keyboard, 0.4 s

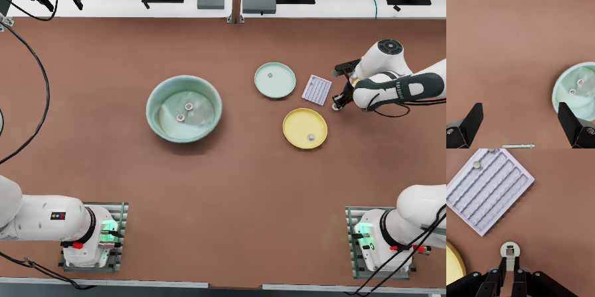R 483 993 541, 0 100 0, 95 0 31, 15. L -480 621 671, 5 100 3, 100 -5 0, 89. Camera 1038, -1 94 33, 100 1 0

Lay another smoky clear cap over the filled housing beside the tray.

R> f1 x11
